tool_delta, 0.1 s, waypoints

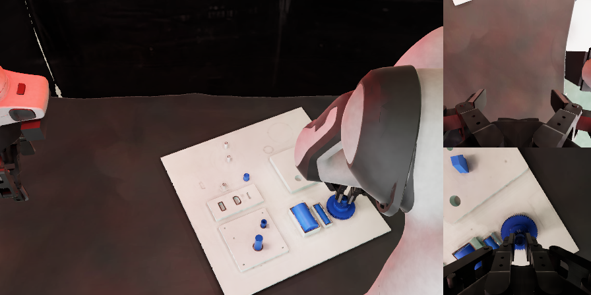R 263 900 537, 0 100 0, 99 0 -16, 14. L -322 673 442, 3 100 -3, 12 -3 -99, 85. Camera 961, 0 81 59, 100 0 0

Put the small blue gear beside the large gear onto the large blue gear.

R499500500500500500486 L554466530501499474500
